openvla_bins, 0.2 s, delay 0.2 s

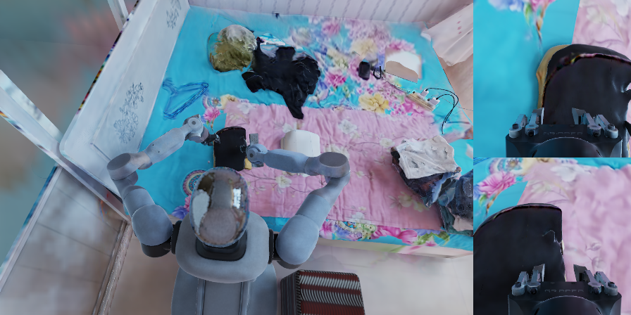R 58 -63 1453, -13 -15 98, 99 -6 12, 46. L -119 -78 1447, 29 21 93, 94 -26 -23, 46. Camera 1273, 2 -51 -86

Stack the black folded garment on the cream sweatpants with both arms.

127 127 129 128 128 128 4 127 128 130 128 127 128 3
